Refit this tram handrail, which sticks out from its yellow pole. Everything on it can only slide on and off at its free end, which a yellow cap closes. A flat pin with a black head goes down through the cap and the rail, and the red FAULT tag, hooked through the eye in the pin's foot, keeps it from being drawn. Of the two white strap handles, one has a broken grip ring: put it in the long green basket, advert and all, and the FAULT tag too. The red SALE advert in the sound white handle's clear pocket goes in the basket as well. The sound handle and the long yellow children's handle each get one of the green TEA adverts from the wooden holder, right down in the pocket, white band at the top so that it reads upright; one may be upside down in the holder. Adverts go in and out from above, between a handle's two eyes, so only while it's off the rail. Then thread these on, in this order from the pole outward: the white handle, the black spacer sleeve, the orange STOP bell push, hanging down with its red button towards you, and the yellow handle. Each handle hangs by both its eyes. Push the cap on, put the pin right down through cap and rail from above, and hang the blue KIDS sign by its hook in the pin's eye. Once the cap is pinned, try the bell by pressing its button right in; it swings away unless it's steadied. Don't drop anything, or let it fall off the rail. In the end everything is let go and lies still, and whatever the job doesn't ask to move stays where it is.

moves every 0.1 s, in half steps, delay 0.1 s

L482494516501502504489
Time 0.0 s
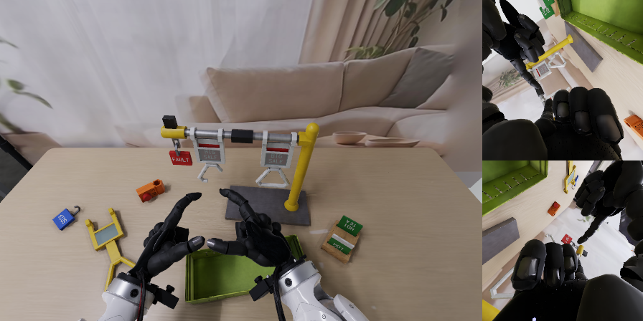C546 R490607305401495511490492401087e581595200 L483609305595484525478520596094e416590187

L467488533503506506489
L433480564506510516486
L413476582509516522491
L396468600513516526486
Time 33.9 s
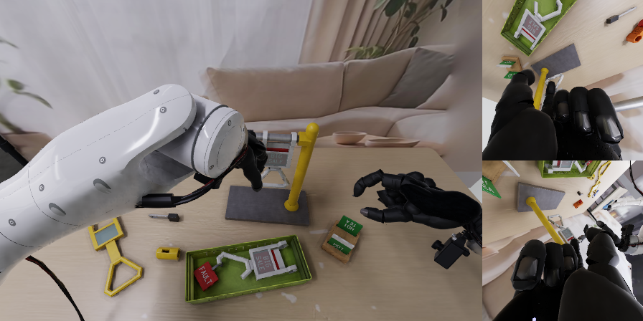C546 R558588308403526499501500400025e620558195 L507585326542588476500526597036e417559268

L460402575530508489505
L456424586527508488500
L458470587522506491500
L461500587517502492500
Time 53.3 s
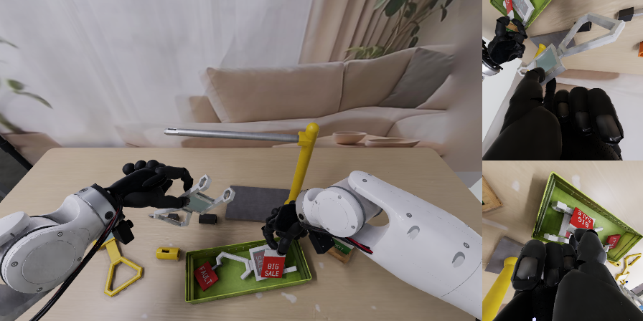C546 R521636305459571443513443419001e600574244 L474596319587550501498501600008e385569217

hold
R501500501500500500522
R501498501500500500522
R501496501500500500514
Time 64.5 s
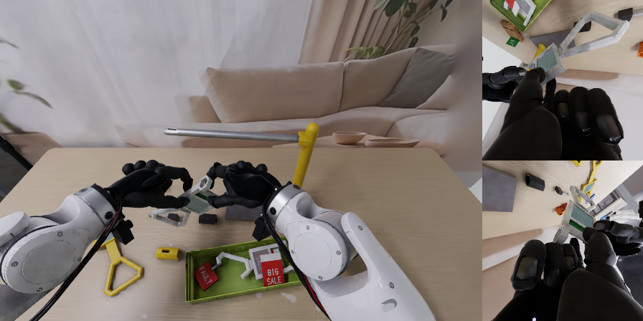C546 R485596320407536492509502400019e573598219 L474596319587550501498501600008e385569217

R573446503 L497502503
R605438505503504500500 L496504504
R629452499503506500500 L479508516496498493497
R639474489501506501500 L465512527494500484497
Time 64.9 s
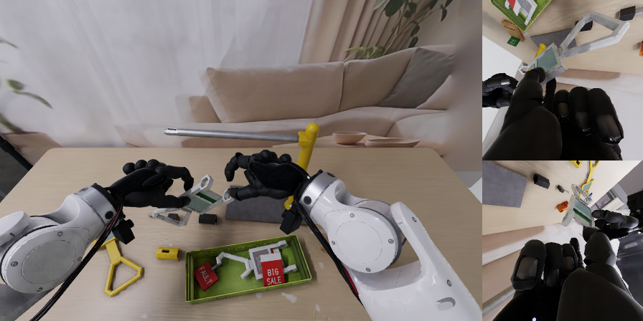C546 R502586318406534492510502400019e581595215 L474596320588547500499502600008e386569217

R646488485500508503500 L432514554488500473497
R646490485500508503500 L412514570485500465497
R646490485500506500500 L387512590486496467497
R646490485500506500500e559460452 L381506592487498468497
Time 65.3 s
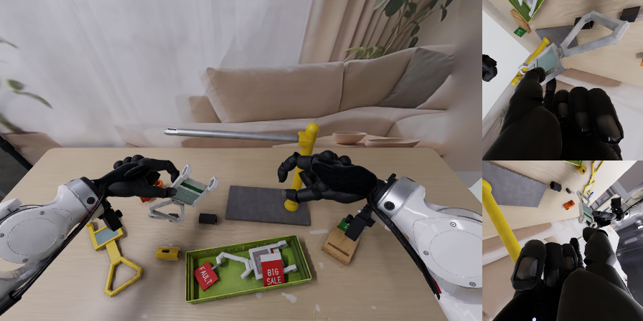C546 R528584314405531493508501400019e592590205 L460598331596526494503511599008e388571222

R649492485500508500500e553458454 L387502590490498474497
R648494484500508500500 L396498584491496478497
R648492484499508501500 L434496555494496487497
R648490487499508501500 L466500528497498494497
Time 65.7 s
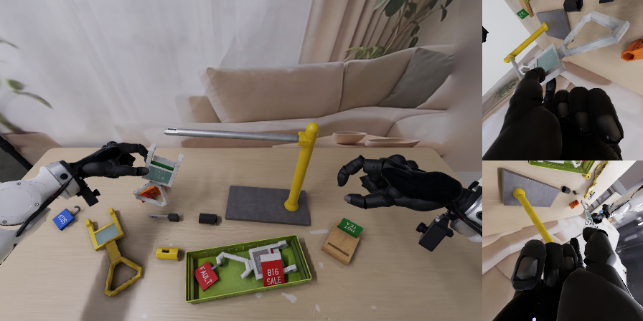C546 R556582310404528495506501400019e601583198 L441598345599510494504517598008e393573231

R646490485499506501500 L490500509
R646492485499506501500 L493502507497500497497
R634494486499508499500 L463498528492500483497
R617492488500508500500 L434496552487502471497
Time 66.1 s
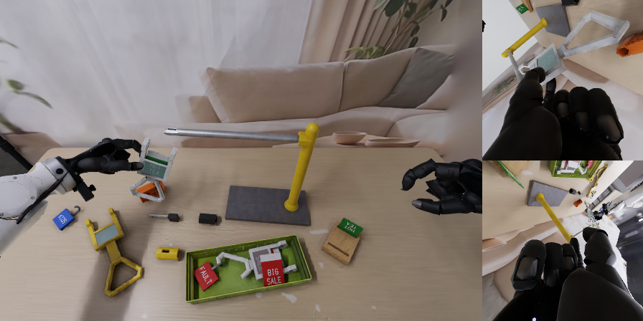C546 R582580306404527497503500400019e607577196 L438598347600503492508519598008e396573238

R585492490 L440494552483498464497
R565496494 L466486540482498457497
R534496499 L492492518485500463497
R515496502 L501492510487500468497
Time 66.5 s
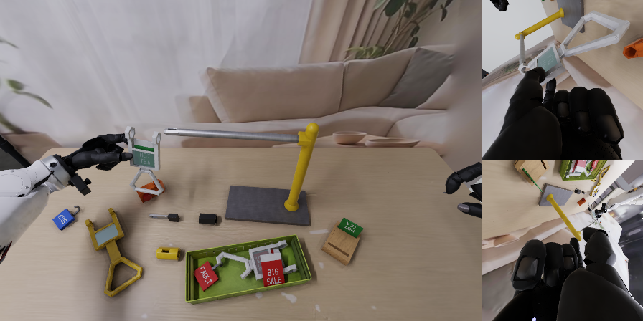C546 R595580304403526499501500400019e610574196 L431596355597476492515527595008e405571251

R504494502 L500494503492500483497
R504494502 L497500503496498496497
R504494502 L496500501
R504494502
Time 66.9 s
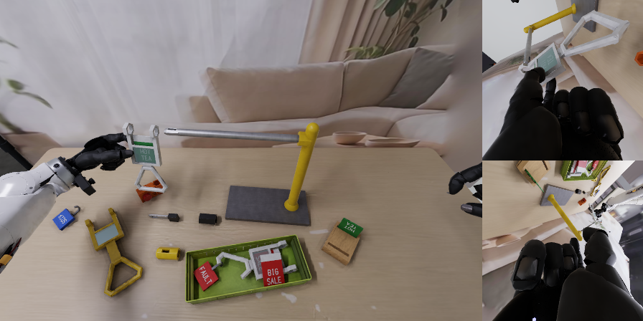C546 R595579304403526499501500400019e610573196 L431595355595469493517528594008e407571254

R501496501
hold
hold
hold
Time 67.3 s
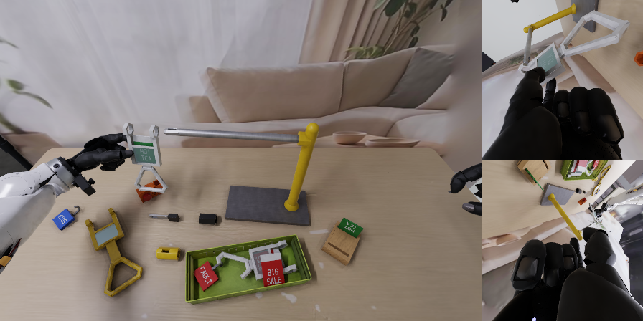C546 R595579304404526499501500400019e610573196 L431596355595469493516529594008e407572252

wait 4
L514496498500498497497
L529494496502496496497
L540498490
L540502490
